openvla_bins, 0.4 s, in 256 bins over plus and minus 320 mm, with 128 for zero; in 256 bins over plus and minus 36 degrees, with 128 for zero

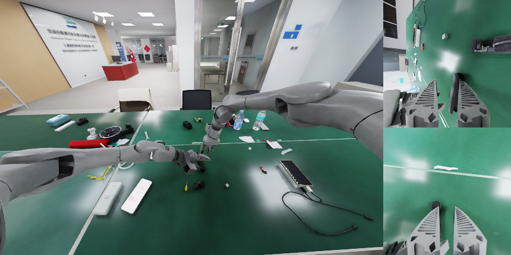R 96 179 778, -19 76 62, 96 2 27, 44. L 85 232 709, 70 37 61, -59 77 22, 70. Base. Camera 647, -1 -81 -58

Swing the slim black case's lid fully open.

130 125 127 129 128 127 95 128 128 128 128 128 128 148 128 128 128
